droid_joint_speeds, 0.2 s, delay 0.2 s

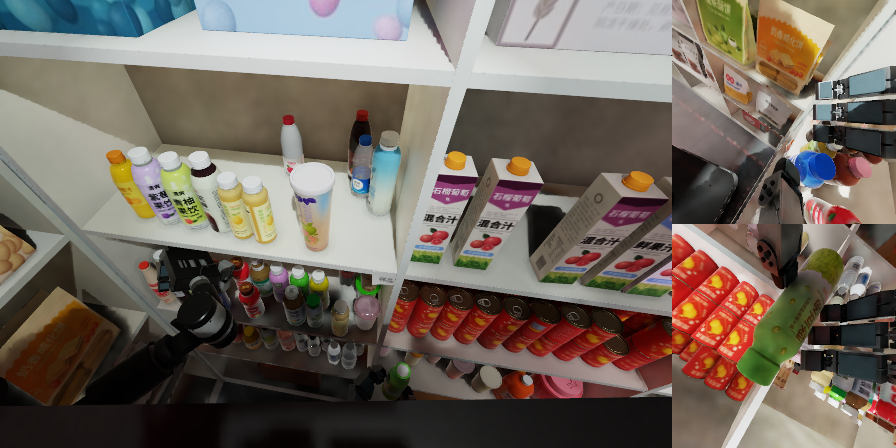R joints 68 -89 -101 -77 -120 -22 4, 252 -166 76, 86 -50 -10, -51 -86 -6, 27, tips -112 -60 135, -119 -122 124, -81 -124 122, -49 -131 117. L joints -79 -84 125 -106 -93 -92 132, 459 385 212, -37 28 -89, 35 93 15, 53, tips -111 62 133, -115 122 138, -92 141 135, -67 159 126. Torso joints 356. Base. Camera 40 0 951, 68 -1 -74, -1 -100 0

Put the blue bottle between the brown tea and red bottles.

[0.00, 0.00, 0.00, 0.00, 0.00, 0.00, 0.00, 0.78, 0.000, 0.000, 0.000, 0.000, 0.000, 0.000, 0.000, 0.000, 0.000, 0.000, 0.000, 0.000, 0.10, 0.76, -0.15, -0.24, -0.89, 0.88, 0.15, 0.54, 0.000, 0.000, 0.000, 0.000, 0.000, 0.000, 0.000, 0.000, 0.000, 0.000, 0.000, 0.000, 0.000, 0.000, 0.000, 0.00]
